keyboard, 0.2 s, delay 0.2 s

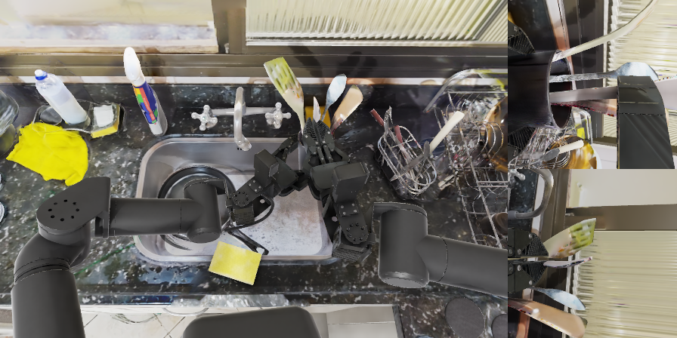R 134 561 376, -18 6 98, 98 -4 18, 6. L 166 679 395, 75 2 66, 66 -11 -74, 73. Camera 1015, 1 90 44, 100 -1 0

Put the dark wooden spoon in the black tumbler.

R> f5 s1 x6 L> x23
